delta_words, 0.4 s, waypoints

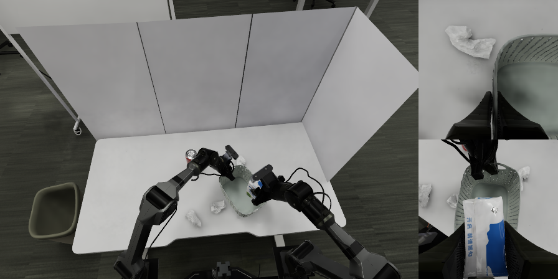R 164 815 341, -36 82 43, 77 0 64, 36. L 75 967 485, 42 90 13, 52 -12 -84, 2. Camera 1074, -2 82 57, 100 2 0

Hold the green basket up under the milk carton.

R left 24 up 10 away 39 tipaway 0 close 36 L right 4 up 45 away 4 cw 1 tipright 1 close 2
